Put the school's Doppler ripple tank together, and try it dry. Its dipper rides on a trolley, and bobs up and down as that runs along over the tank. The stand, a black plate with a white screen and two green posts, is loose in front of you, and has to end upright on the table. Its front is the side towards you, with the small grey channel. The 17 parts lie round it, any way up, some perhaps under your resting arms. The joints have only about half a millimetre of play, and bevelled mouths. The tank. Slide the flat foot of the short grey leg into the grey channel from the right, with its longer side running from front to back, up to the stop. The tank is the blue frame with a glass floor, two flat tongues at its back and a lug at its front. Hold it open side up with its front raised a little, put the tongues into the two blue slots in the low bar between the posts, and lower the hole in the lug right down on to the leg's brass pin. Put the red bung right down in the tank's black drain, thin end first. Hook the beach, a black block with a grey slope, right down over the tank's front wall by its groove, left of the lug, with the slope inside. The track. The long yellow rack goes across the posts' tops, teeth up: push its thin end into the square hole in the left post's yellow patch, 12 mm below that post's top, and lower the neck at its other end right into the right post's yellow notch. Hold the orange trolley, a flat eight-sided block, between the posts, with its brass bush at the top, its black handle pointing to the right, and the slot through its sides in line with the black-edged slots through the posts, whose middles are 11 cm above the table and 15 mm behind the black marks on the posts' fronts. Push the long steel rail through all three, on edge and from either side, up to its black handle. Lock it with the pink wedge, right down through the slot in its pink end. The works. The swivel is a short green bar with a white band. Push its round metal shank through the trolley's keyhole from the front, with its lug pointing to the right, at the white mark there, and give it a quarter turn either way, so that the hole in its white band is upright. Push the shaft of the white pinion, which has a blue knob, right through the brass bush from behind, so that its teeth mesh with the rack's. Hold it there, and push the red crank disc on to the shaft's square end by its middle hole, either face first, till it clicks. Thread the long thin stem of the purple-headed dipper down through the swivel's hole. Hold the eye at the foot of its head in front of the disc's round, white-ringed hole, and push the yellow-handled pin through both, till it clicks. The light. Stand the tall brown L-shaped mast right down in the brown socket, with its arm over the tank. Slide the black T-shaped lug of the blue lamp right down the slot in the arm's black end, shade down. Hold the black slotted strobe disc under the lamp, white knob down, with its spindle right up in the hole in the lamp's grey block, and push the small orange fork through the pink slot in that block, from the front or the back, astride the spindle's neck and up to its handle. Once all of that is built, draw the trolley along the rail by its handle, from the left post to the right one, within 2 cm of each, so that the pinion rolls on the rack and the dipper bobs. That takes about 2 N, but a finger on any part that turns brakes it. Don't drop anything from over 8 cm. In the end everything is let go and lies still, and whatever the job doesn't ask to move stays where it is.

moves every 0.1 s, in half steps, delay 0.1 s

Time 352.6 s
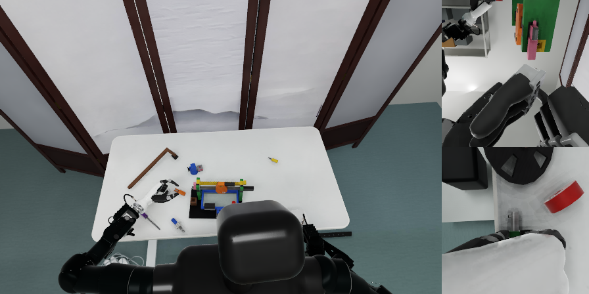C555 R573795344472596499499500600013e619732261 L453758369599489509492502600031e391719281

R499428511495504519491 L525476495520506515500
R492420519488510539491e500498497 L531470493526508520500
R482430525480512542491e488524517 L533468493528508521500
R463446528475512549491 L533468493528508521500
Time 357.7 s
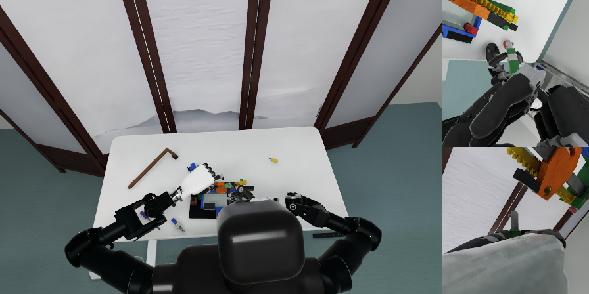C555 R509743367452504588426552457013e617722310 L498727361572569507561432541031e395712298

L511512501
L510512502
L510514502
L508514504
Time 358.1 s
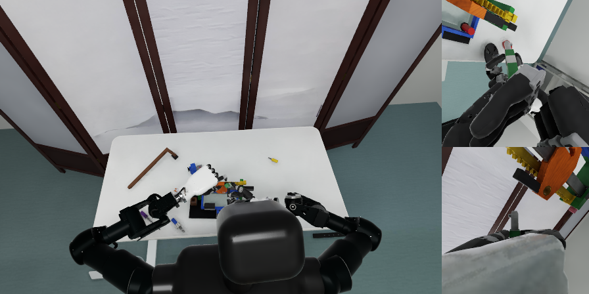C555 R509743367452504588426552457013e617722310 L501729361572569507561432541031e396715300

L507510502
L503506503
L500504503
L498504501
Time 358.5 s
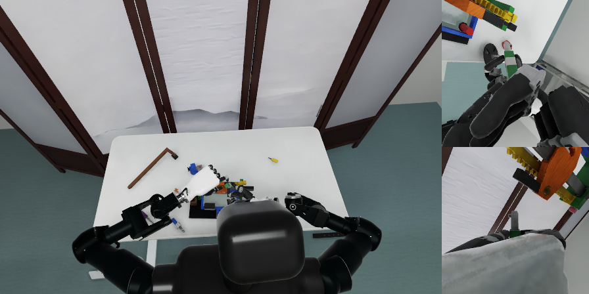C555 R509743367452504588426552457013e617722310 L502730361573568507560432541031e397716301

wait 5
L507506502
L513510503
L513508500
L510508500
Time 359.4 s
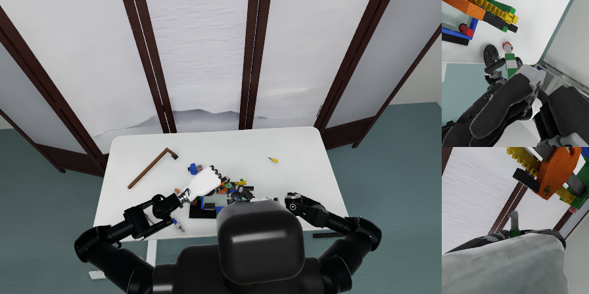C555 R509743366452504588426552457013e617722310 L504731361572569507561432542031e398717302

L510510502
L510510502
L510510502
L506506501
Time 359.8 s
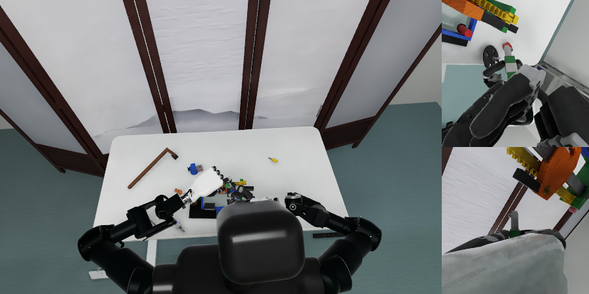C555 R509743366452504588426552457013e617722310 L506734362572569507561432542031e399719303

hold
hold
hold
L500498500499500498470
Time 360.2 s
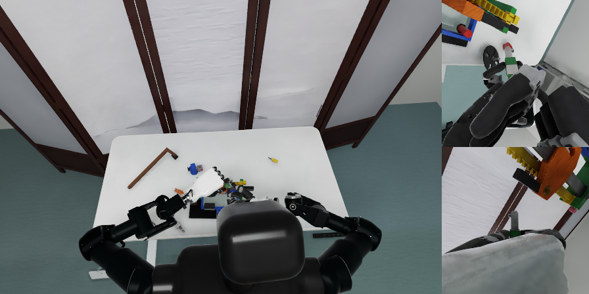C555 R509743366452504588426552457013e617722310 L506734362572569507561432542031e400719304

L500498500500500500470
L500498500500500500493
L500498500500500500493
L500498500500500500493
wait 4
R500500500500500500531
R500500500500500500531
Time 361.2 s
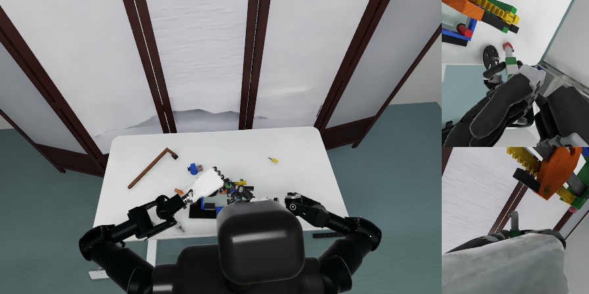C555 R509743367452504588426552458015e617722310 L506734362572569506561433542012e400719304

R500500500500500500518
R500500500500500500505
hold
hold
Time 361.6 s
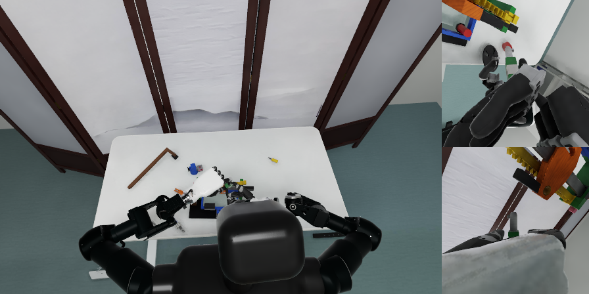C555 R509743366452504588426552457032e617721310 L506734362572569506561432542012e400719304

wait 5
R510500484
R517498470
R522502469
R514502486
R512502490
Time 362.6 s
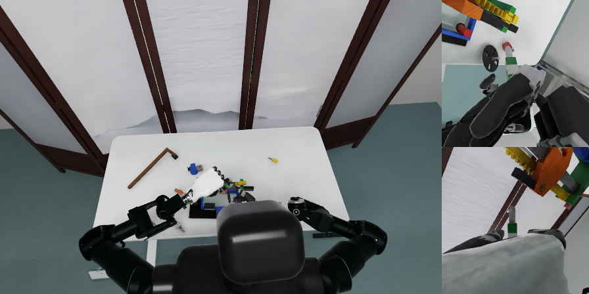C555 R511742361452504588426552457033e620720307 L506734362572569506561432542012e400719304

R513498487e514482491
R511500486e514480491
R511498491
R511498491
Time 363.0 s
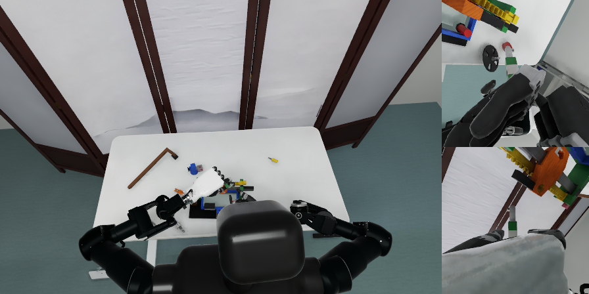C555 R513742358452504588426552457033e622718305 L506734362572569506561432542012e400719304

R510500490
R510502490
R509502492
R506502498
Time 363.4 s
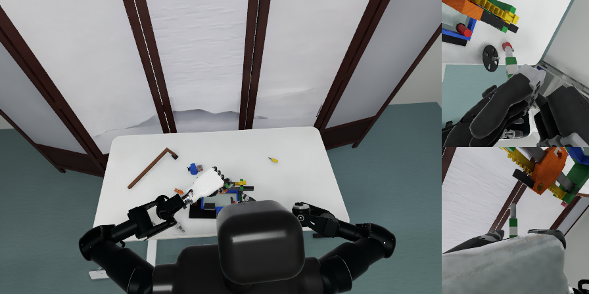C555 R514742356452504588426552457033e623717304 L506734362572569506561432542012e400719304

hold
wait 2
R523508507499506496500 L500498500
R544516516499510493500
R566522524498514488500
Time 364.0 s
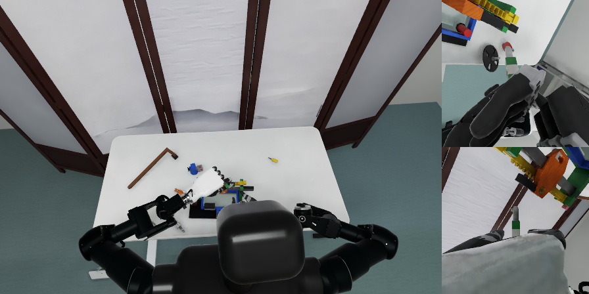C555 R517743357454505589426553458033e625715302 L506734362572569506561432542012e400719304

R580528528497518487500
R585530531497520487500 L500500500489498493493
R585530531497522487500 L499506498477496488493
R586530530499522486500 L497514497464492481493
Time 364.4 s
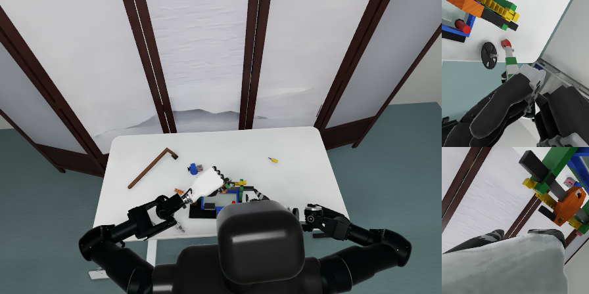C555 R532748362466510593426558467033e629709296 L506734362574567503558433547012e400720303

R585530529499520486500 L499518496454490475493
R585530529497520487500 L499520496450490474493
R584528530497520487500 L499520496450490474493
R578526526497518487500 L496520495450490474493
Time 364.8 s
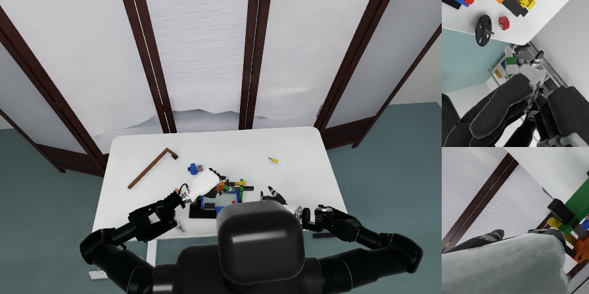C555 R549754368480514597428565476033e631703291 L506737361586551489542444571012e400723301

R573524526498516488500 L498520494450488474493
R555518520499512493500 L498520494451488475493
R539512512499510493500 L499520493450490474493
R519508505499504496500 L499520496450488474493
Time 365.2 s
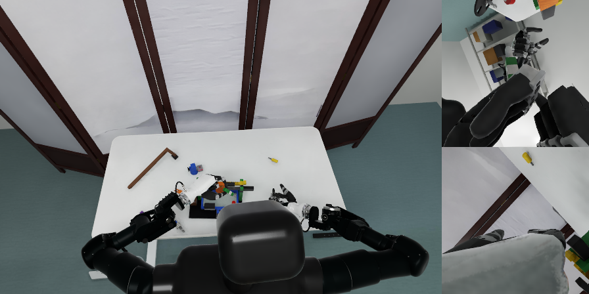C555 R561758372491516598430569483033e632700289 L505741360595527482526468591012e400727298

R507504502 L499520496450488474493
R503502500 L498518494450488474493
L498520494450488474493
L498520494450488474493
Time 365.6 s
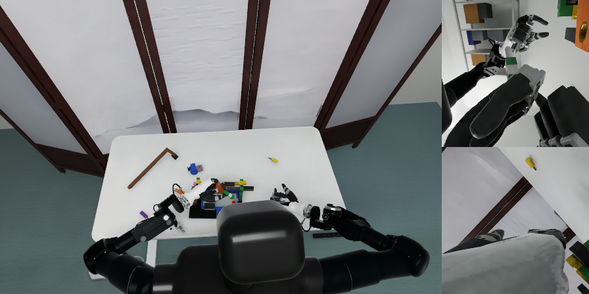C555 R563758373492516598431570483033e632700288 L504745359599501485515501599012e401731295

L499520496450488474493
L499520496450488474493
L498518494450486474493
L496518495451486475493
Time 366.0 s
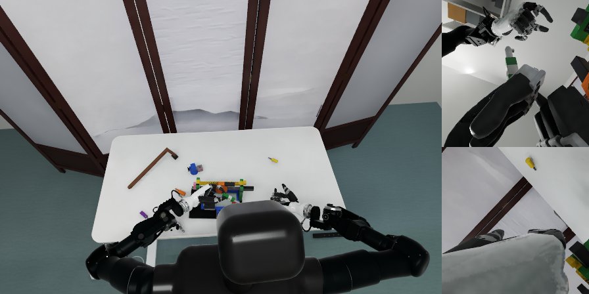C555 R563759373492516598431570483033e632700288 L503749358598479498509535593012e403735292

L499518493452488472493
L499518496452488472493
L499520496450488474493
L499520496450488474493
